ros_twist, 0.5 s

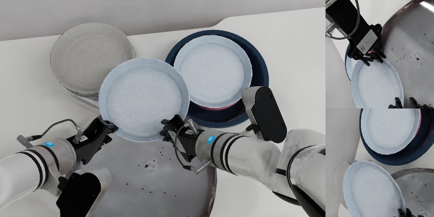R 369 17 195, 42 43 -80, -73 -35 -58, 5. L 382 125 213, 42 -47 -78, -53 57 -63, 19. Camera 167 54 939, 32 -5 -95, -14 -99 0

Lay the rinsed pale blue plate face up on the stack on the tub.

right_twist: {linear: {x: 0.000, y: 0.001, z: 0.000}, angular: {x: 0.00, y: 0.00, z: 0.00}}
right_gripper: {position: 0.000}
left_twist: {linear: {x: 0.011, y: -0.014, z: -0.021}, angular: {x: 0.00, y: 0.00, z: 0.00}}
left_gripper: {position: 0.020}
